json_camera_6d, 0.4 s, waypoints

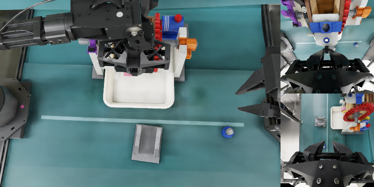R 230 14 549, -56 22 80, 3 -96 29, 30. L -13 -58 599, 1 29 96, 100 5 -2, 14. Camera 785, -1 -30 -95
{"right": {"position": [0.230, 0.014, 0.549], "rotation": [-0.828, -0.187, -0.529, 0.031, -0.956, 0.291], "gripper": 0.030}, "left": {"position": [-0.013, -0.058, 0.599], "rotation": [0.054, -0.955, 0.291, 0.999, 0.051, -0.021], "gripper": 0.014}}

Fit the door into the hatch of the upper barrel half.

{"right": {"position": [0.230, 0.014, 0.549], "rotation": [-0.826, -0.196, -0.529, 0.035, -0.954, 0.299], "gripper": 0.031}, "left": {"position": [-0.012, -0.076, 0.610], "rotation": [0.042, -0.957, 0.286, 0.999, 0.041, -0.010], "gripper": 0.011}}
